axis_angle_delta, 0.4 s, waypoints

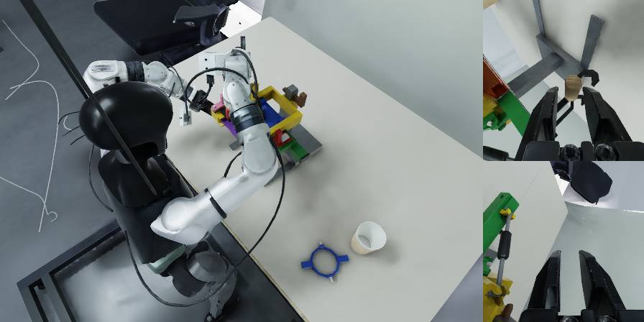R 365 118 322, 59 66 -47, 28 37 88, 16. L 303 144 117, 50 -64 -58, 6 70 -71, 25. Camera -35 -357 824, 34 40 -85, 76 -65 0

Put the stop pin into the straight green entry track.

right position: 0.0 0.0 0.0; rotation: -0.94 -0.25 -0.22 0.1; gripper: 1.6
left position: -2.1 4.6 1.1; rotation: 0.76 -0.54 -0.34 5.7; gripper: 2.6
